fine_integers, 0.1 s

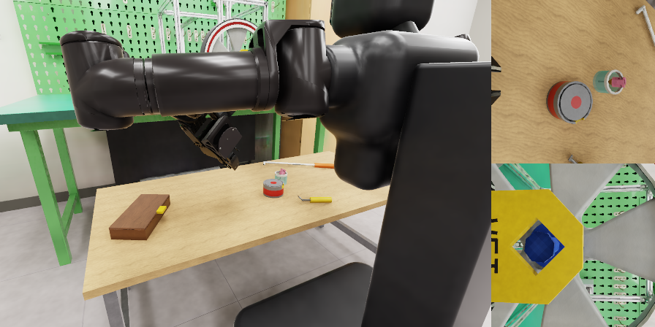R 644 8 126, 100 0 0, 0 -100 0, 88. L 388 180 -161, 21 -60 -77, -94 -34 1, 15. Camera -348 493 120, 85 -42 -33, -44 -90 0
64446,826,12624,-22245,51,-22170,8812,38754,18029,-16071,21548,-15138,7723,1490

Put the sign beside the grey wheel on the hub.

64963,753,12608,-22254,62,-22188,7514,38765,18039,-16076,21562,-15119,7729,1408
